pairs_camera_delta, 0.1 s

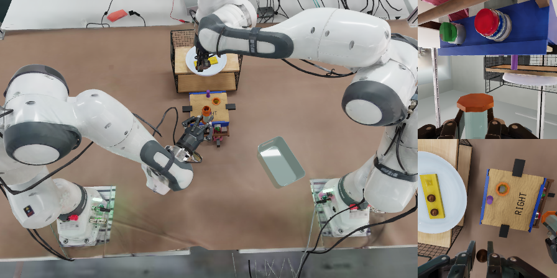R -35 -275 950, -16 44 88, 22 89 -40, 17. L -7 -90 994, 54 -77 34, -84 -49 23, 27. Camera 1055, -1 -40 -91

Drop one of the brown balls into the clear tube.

R: position x=+9 y=+100 z=-59 rotation rx=-0.2 ry=-9.5 rz=-21.4 grip=-17 | L: position x=+0 y=+0 z=+0 rotation rx=+0.0 ry=-0.1 rz=+0.0 grip=-27
